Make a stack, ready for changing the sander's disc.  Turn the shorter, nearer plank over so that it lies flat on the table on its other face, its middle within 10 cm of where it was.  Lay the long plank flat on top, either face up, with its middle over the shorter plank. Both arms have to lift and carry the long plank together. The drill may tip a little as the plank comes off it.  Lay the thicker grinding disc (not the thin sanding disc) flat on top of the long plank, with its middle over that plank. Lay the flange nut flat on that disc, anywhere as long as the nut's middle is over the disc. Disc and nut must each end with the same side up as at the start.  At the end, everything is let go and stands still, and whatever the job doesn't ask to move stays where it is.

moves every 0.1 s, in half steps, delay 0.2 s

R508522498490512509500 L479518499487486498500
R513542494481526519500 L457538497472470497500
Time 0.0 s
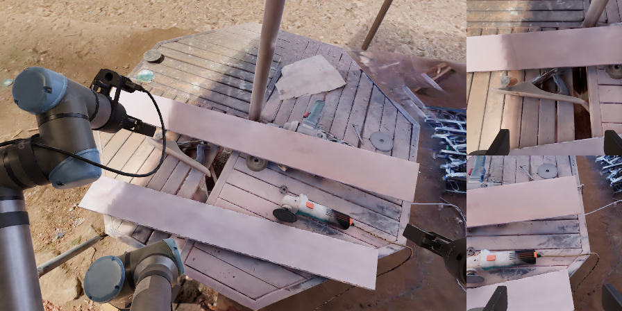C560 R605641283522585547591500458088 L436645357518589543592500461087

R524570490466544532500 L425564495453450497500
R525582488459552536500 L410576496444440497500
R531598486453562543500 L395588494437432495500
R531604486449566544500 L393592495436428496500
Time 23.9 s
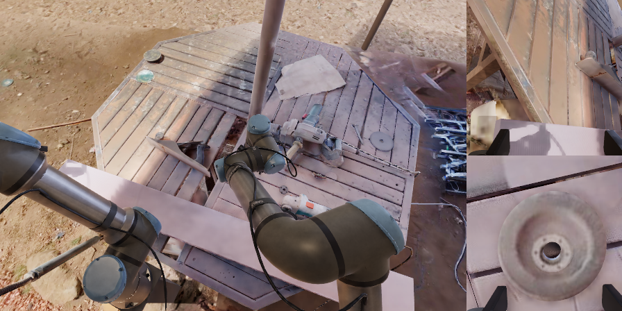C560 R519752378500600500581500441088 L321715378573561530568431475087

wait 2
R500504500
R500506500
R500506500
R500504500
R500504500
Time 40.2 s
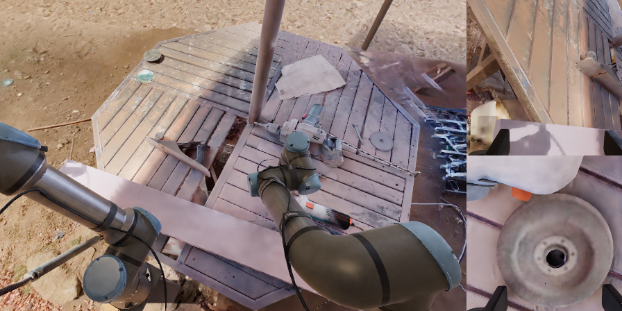C560 R551753364500600500400500501088 L321715378573561530568431475087

R499506498497502499500
R499506498
R501502496
R501500496
R500500494
R498498494
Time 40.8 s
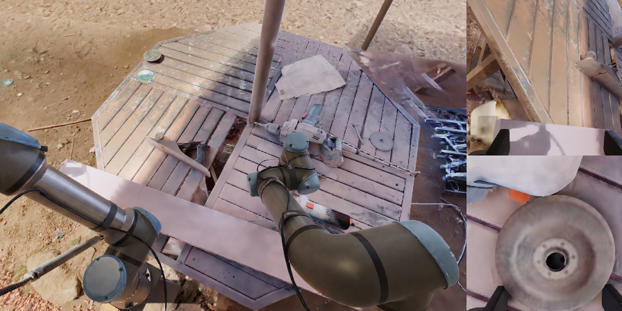C560 R551754364500600499400500502088 L321715378573561530568431475087

R498496494
R499496496
hold
R500496500502500499493
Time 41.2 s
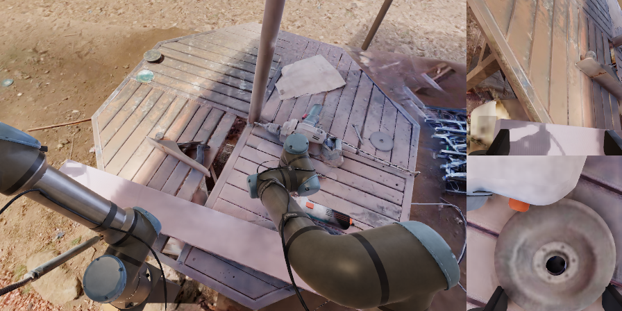C560 R551754363500600499400500501088 L321715378573561530568431475087

R500496500502500499493
R500498500502500499493
hold
hold
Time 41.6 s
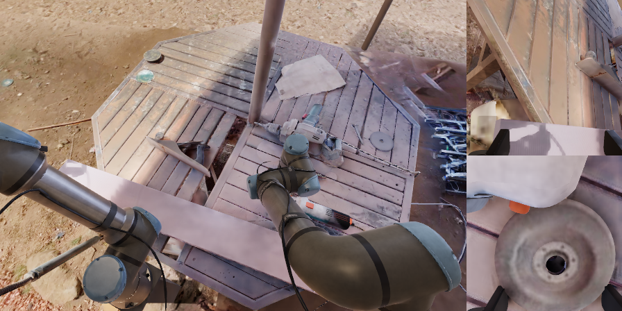C560 R551754362501600499400501501087 L321715378573561530568431475087

hold
R501494502
R499490504
R499482509500500500488
R501478515
R501470516
R501468516
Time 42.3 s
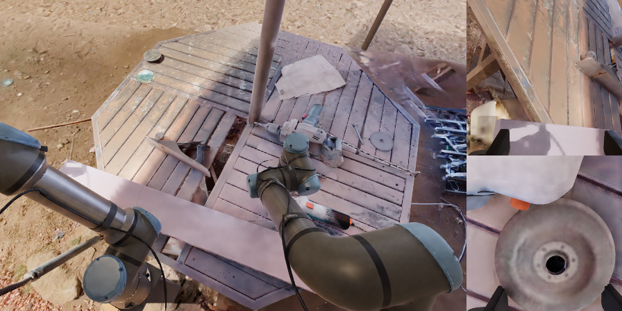C560 R551752363501600499400501501087 L321715378573561530568431475087

R501478510
R501490504
hold
hold
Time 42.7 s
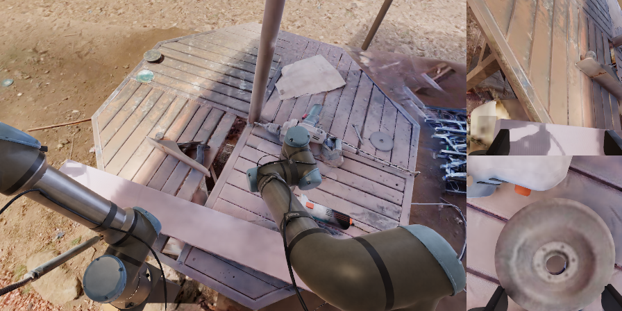C560 R551747366501600499400501502087 L321715378573561530568431475087

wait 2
R501482508
R499462517
R491432505497514499490
R483420487497526497490
R469426445496550493490
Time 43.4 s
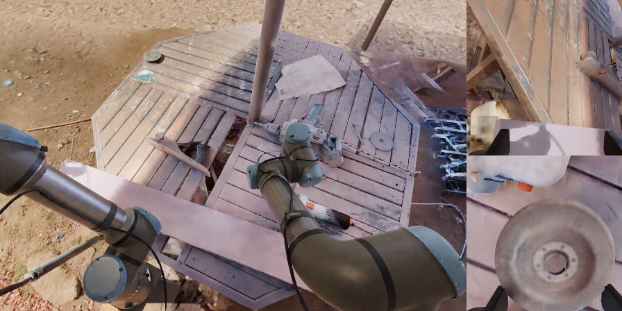C560 R551743367501600499400501502087 L321715378573561530568431475087

R463440418496562489490
R458458392496574489490
R462464390498574488490
R463474386501576491490
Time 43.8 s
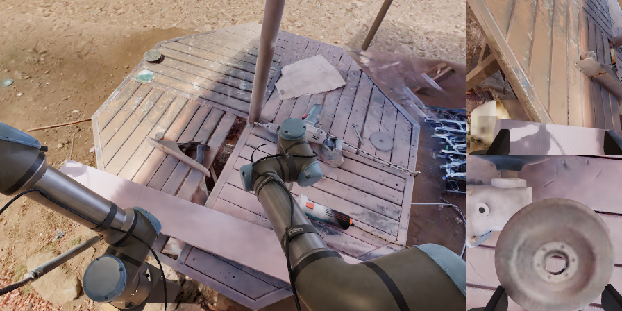C560 R546731357505600496406506533087 L321715378573561530568431475087

R462478384502576493490
R462492382505576496490
R462500382506574500490
R465516385507574502490
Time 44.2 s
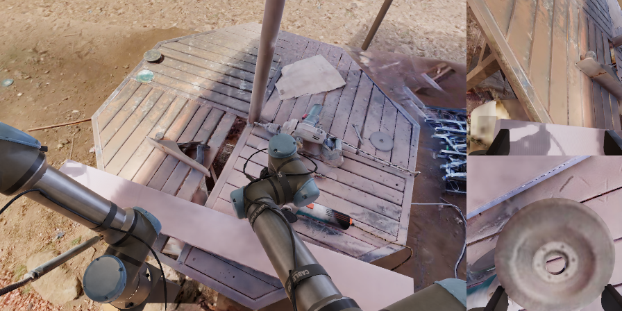C560 R539726336507599493432510573087 L321715378573561530568431475087

R465524387507574502490
R468532395507570502490
R469532399509566503490
R474534414508558504490
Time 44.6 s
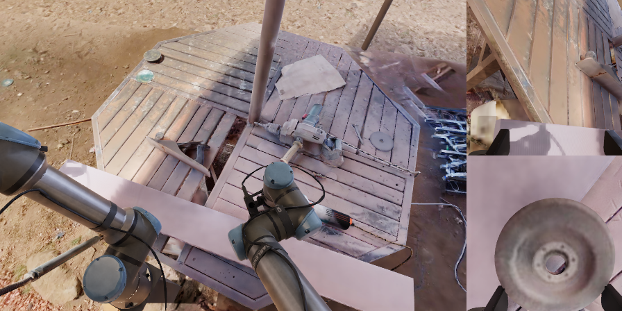C560 R533729315504600494472506596087 L321715378573561530568431475087

R476534421506552504490
R484538444503538503490
R488540458503528503490
R493538479503516501490
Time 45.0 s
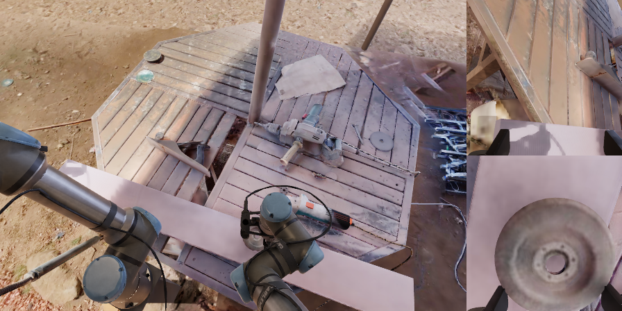C560 R529735299501600498508502600087 L321715378573561530568431475087

R496532487500508500490
R499518496
R499508498
hold
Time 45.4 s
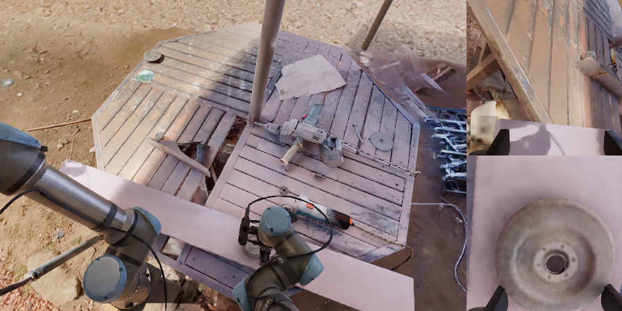C560 R527741295500600499518501598087 L321715378573561530568431475087

hold
R500502500500500500514
hold
R500502500
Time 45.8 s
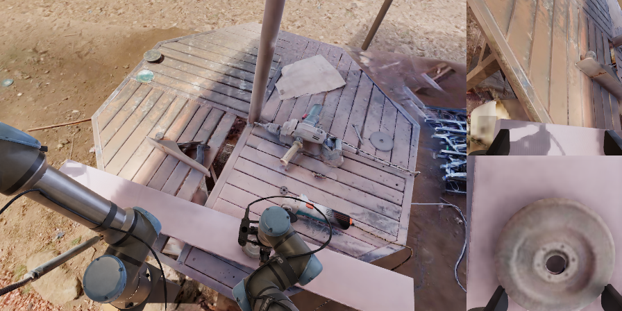C560 R527741295500600499518501598087 L321715378573561530568431475087

R502502499
hold
R502502499
R506500498
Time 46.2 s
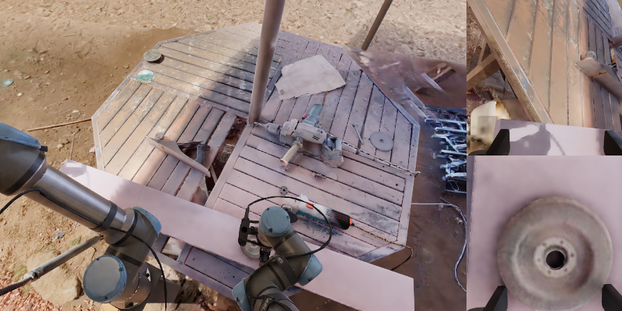C560 R527742295500600499518501598088 L321715378573561530568431475087

R512498498
R514492498
R512486498
R508488498
R504494501
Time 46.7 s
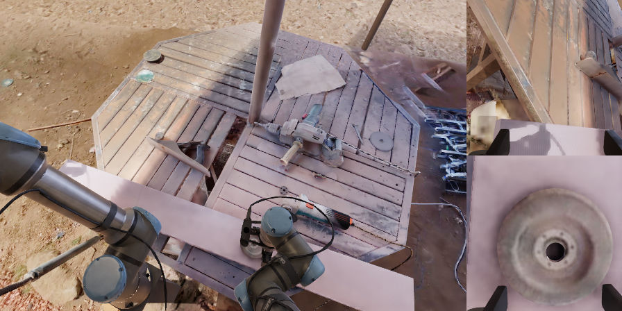C560 R529741294500600499518501598088 L321715378573561530568431475087

R501498502
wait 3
R500480513500508500500
R501462523502514499500
R505446559504538499500
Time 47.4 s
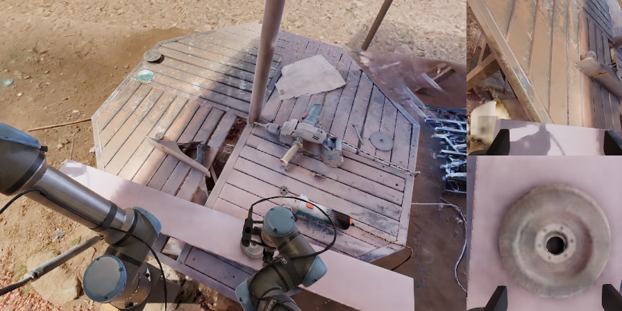C560 R530740294500600499518501598088 L321715378573561530568431475087

R509446585504554499500
R520444620506578494495
R529446627507588489495
R544462635509598489482
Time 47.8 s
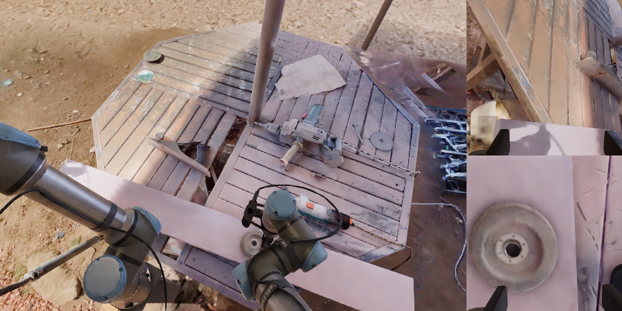C560 R531731306501600501542499591088 L321715378573561530568431475087

R554480634506598494486
R562514621503588501475
R565532609501576508486
R558544586499558511485
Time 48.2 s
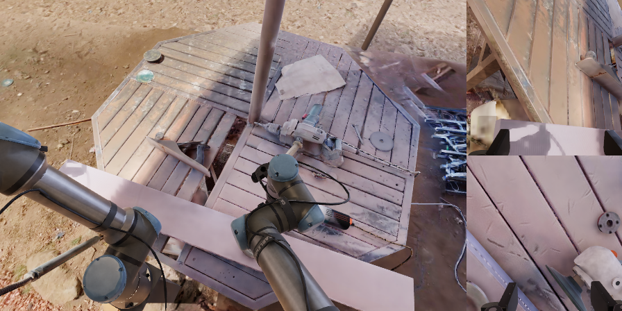C560 R539725330507600503586492551070 L321715378573561530568431475087

R551540574499548511500
R536532553499534509500
R531526543499528509500
R514514523499514504500
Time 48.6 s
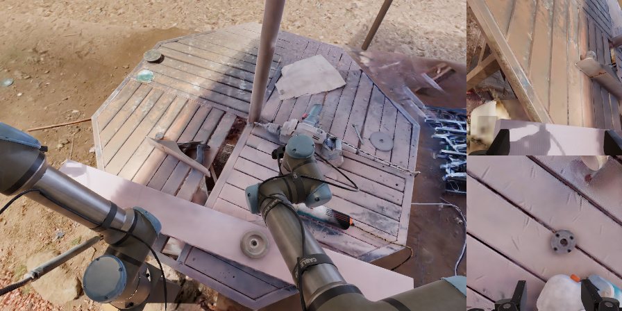C560 R549731346502600501599498517055 L321715378573561530568431475087

R508508510499506503500
hold
hold
hold
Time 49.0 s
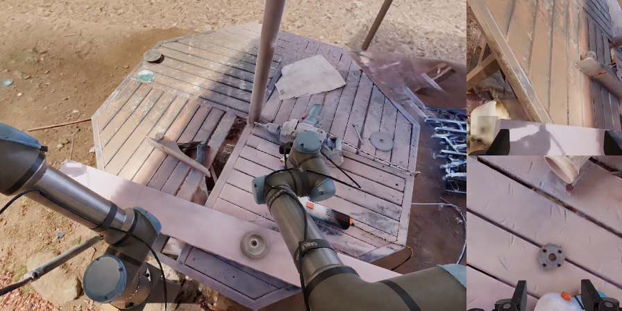C560 R552734350499600500600501508055 L321715378573561530568431475087

hold
R497522505
R497542509
R496560514
R497564509499500498500
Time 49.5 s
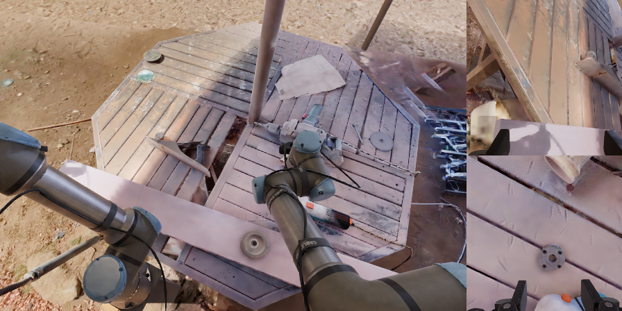C560 R552736350499600500600501508055 L321715378573561530568431475087

R498558507
R499550503
R501534502
R500526500
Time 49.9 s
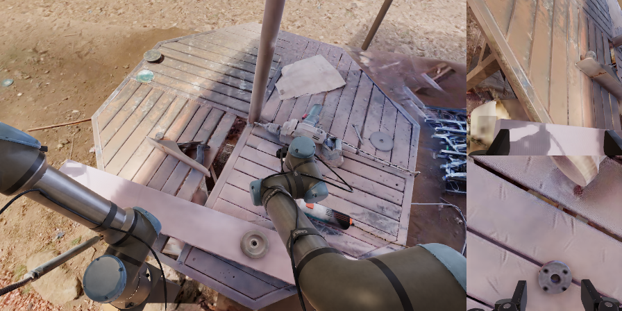C560 R551746352500600500600500508055 L321715378573561530568431475087

R500512500500500500492
R501506497500500500492
R501502497500500500483
R499500498500500500490
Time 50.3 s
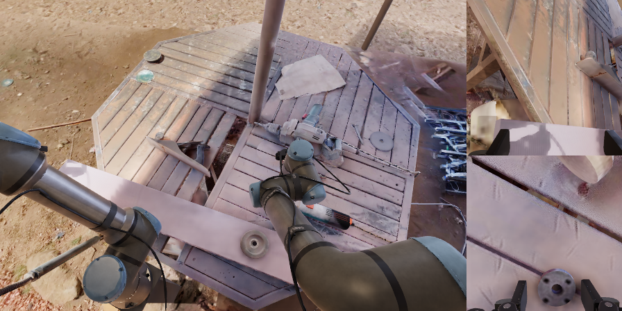C560 R551750352500600500600500508051 L321715378573561530568431475087

R500500500500500500484
R500498500500500500492
R500498500500500500486
R500498500500500500488
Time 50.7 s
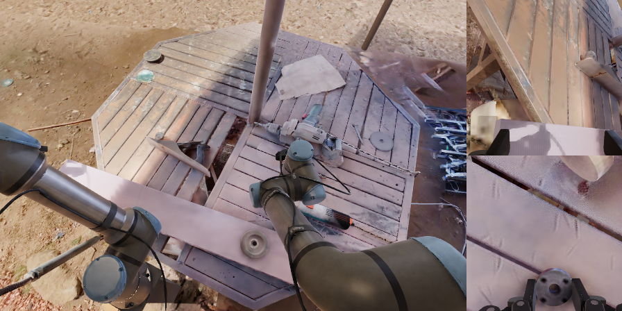C560 R551751352500600500600500508037 L321715378573561530568431475087

R500498500500500500488
R500498500500500500488
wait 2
R498484501
R498470501
R491446492499500498490
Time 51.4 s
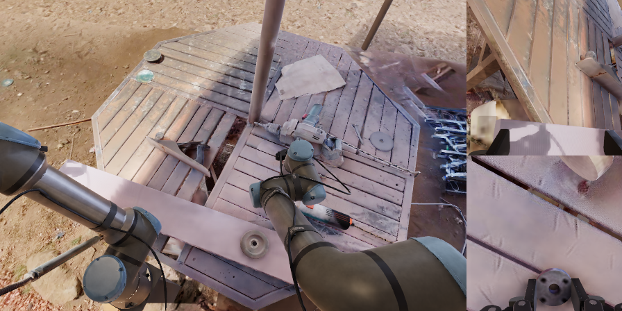C560 R551750352500600500600500508036 L321715378573561530568431475087

R484436484
R467422462498500494490
R455418447498502492490
R440420421499500492490
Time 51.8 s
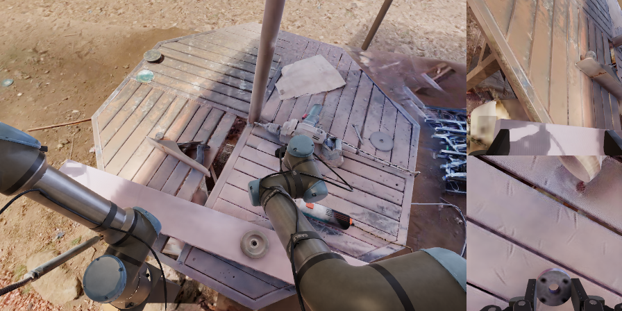C560 R549741350501600499600499508036 L321715378573561530568431475087

R435426410
R427446393
R426462389505500503490
R432494381
